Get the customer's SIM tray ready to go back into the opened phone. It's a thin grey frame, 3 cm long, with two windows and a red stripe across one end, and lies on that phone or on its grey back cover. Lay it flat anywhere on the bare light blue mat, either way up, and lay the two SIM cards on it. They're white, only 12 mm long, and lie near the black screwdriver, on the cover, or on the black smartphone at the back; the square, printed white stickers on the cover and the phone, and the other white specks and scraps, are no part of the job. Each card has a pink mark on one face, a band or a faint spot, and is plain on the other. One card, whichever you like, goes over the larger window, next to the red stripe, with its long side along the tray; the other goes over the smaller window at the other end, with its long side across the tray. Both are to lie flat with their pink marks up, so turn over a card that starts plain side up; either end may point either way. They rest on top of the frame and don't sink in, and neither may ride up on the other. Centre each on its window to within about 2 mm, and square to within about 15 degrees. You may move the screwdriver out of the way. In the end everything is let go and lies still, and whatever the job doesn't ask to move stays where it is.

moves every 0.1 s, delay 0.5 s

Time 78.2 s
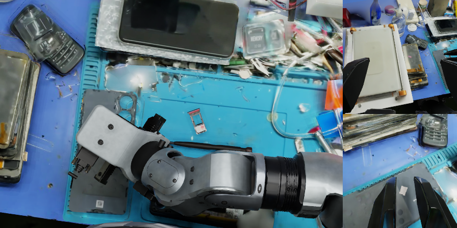C584 R477709267438564545558499582019e550670245 L428650255528558577594498467082e428638182

hold
hold
hold
hold
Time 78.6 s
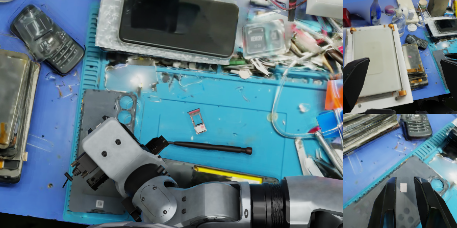C584 R479712267449558564578500563019e548674240 L428650255528558577594498467082e428638182

R500503498
R500504498
R500505498
R499505498
R498505498
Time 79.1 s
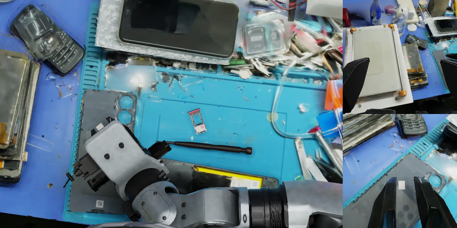C584 R480712267450558564579500561019e548674240 L428650255528558577594498467082e428638182

R499505498
R499504498
R499505498
R499504499
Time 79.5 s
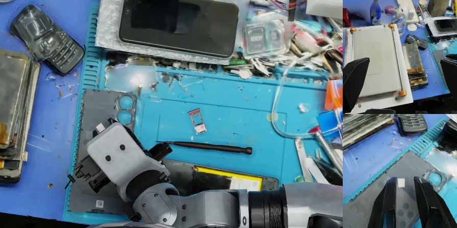C584 R480713266451558565579499561019e548675239 L428650255528558577594498467082e428638182

R499504499
R499504499
R499504498
R498504499
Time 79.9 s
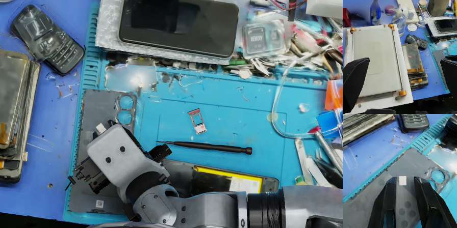C584 R480714266451558565579499561019e548675238 L428650255528558577594498467082e428638182

R498503499
R499502499
R500502498
R500502498
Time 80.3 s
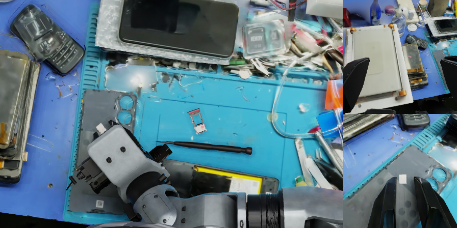C584 R480716266451558565579499561019e548676238 L428650255528558577594498467082e428638182

R500502498
R500502498
R500502498
R500502499
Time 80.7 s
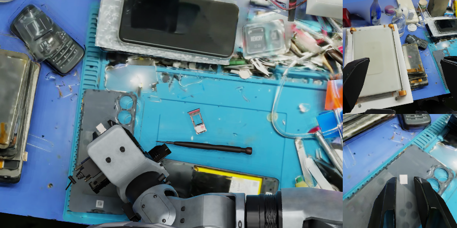C584 R480716266450557565579499561019e548676238 L428650255528558577594498467082e428638182

R500502499
hold
hold
hold
R500501499500500500488
R500501499500500500488
R500501499500500500493
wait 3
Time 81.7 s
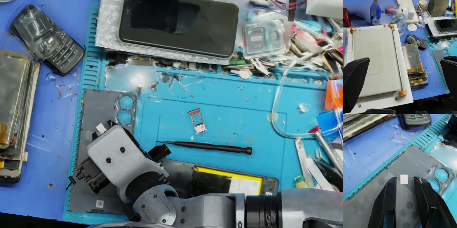C584 R479716266450557565579500561013e548676238 L428650255528558577594498467082e428638182

R500497498
R500494499
R501484501501498497500
R502474505503496495500
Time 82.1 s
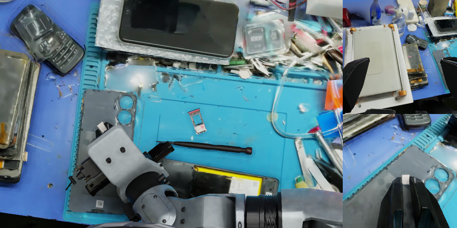C584 R479716266450557566579500561008e548676238 L428650255528558577594498467082e428638182

R506463516508493491500
R510459523510490488500
R514461529511489486500
R516464530510488486500
R511475523507492491500
R505484515505495496500
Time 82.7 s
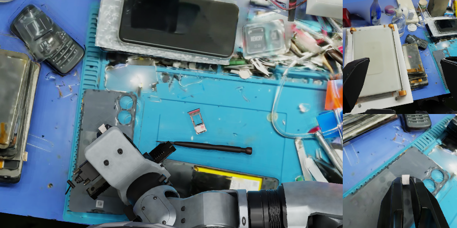C584 R480712266451559564576494565008e549673241 L428650255528558577594498467082e428638182

R500490510503498500500
R501488512504499500500
R501488513505499500500
R501488513505499500500
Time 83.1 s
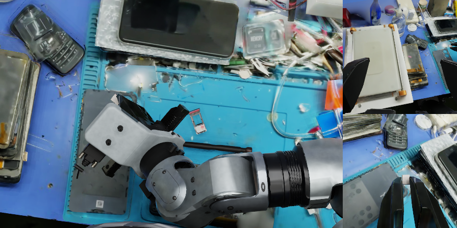C584 R486701275452560564563473573008e551663250 L428650255528558577594498467082e428638182

R500488512505500500500
R500488512505500500500
R500489512505500500500
R501489512504500501500
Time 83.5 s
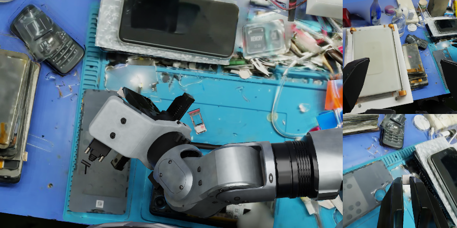C584 R488700277452562562558470576008e552659252 L428650255528558577594498467082e428638182

R501489512504500501500
R501488513505500500500
R500488513505500500500
R500488513505500500500
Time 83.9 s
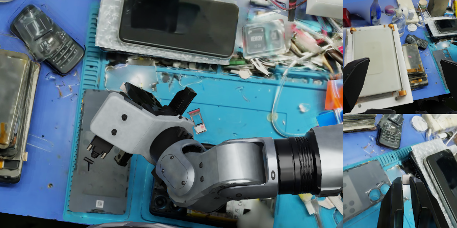C584 R488700278452562562556467576008e553658253 L428650255528558577594498467082e428638182

R501489513505500500500
R501488513505500500500
R500489512505501501500
R499489511505501502500
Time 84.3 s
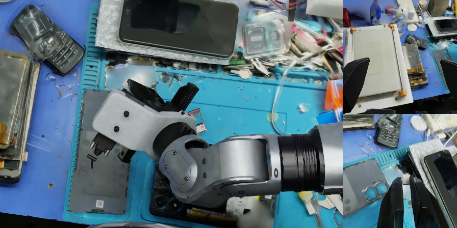C584 R489699279452563561553466577008e553657253 L428650255528558577594498467082e428638182

R498489510504501502500
R498490509504501502500
R498490509504501502500
R499490509504501502500
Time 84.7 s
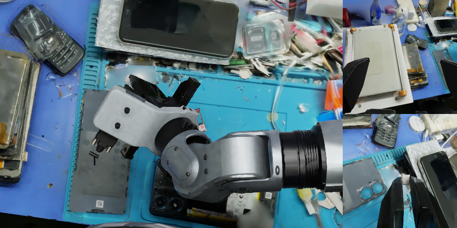C584 R490699280452563561552464578008e554656254 L428650255528558577594498467082e428638182

R499491508503501502500
R499493505
R498496502
hold
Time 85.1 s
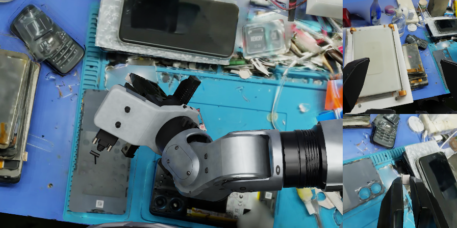C584 R490699280452563562551463577008e554655254 L428650255528558577594498467082e428638182

hold
hold
hold
R500500501e500500500
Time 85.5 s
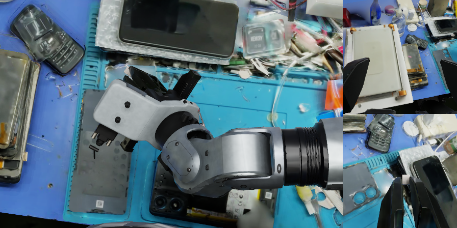C584 R489697282452560564553462576008e554655254 L428650255528558577594498467082e428638182

R499499501501499500500e500500500
R498499503503498500500e500500500
R497498504505497500500e500499500
R496497506506495500500e500499501
R495496506507494499500e500498501
R494495507509493499500e500498501
R494494507510491499500e500498501
